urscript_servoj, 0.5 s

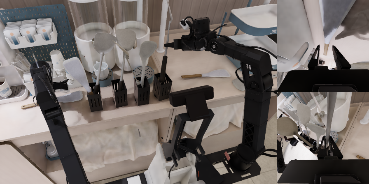R joints 17 113 -103 15 22 15, 476 -127 272, 69 60 -39, 46 -79 -40, 11. L joints 14 147 -140 59 10 101, 511 483 44, 33 28 -90, -94 -2 -35, 37. Camera -203 197 769, 65 -18 -74, -26 -96 0
servoj([0.2966, 1.9701, -1.7998, 0.2664, 0.3777, 0.2608]) # right
rq_move(227) # right
servoj([0.2369, 2.5718, -2.4437, 1.0283, 0.1773, 1.7606]) # left
rq_move(160) # left

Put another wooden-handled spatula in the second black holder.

servoj([0.2920, 1.9476, -1.4039, -0.0751, 0.4133, 0.3023]) # right
rq_move(255) # right
servoj([0.2434, 2.6031, -2.4049, 0.9730, 0.1687, 1.7625]) # left
rq_move(172) # left
